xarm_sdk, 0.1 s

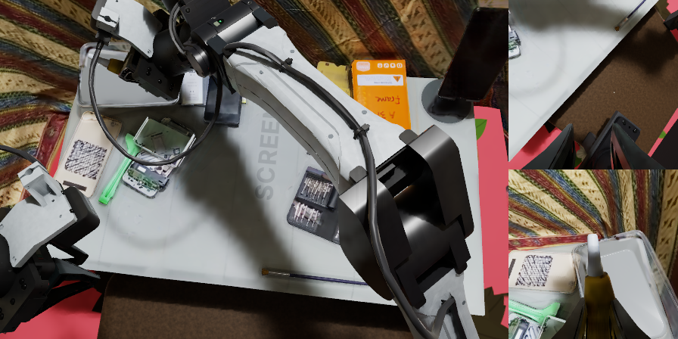R 431 192 117, 11 77 -63, 98 -19 -6, 19. L 150 201 183, 4 -50 -86, -74 -60 32, 30. Camera 126 7 663, 28 1 -96, 1 -100 -1
right.set_servo_cartesian([430.9, 192.4, 117.0, -174.5, -50.5, 75.0])
right.set_gripper_position(165)
left.set_servo_cartesian([150.3, 201.2, 183.1, 159.9, -23.1, -42.8])
left.set_gripper_position(262)

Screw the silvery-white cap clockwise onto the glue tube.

right.set_servo_cartesian([464.5, 199.9, 95.2, -178.5, -44.1, 70.0])
right.set_gripper_position(53)
left.set_servo_cartesian([142.6, 195.1, 178.7, 155.8, -22.0, -40.7])
left.set_gripper_position(257)
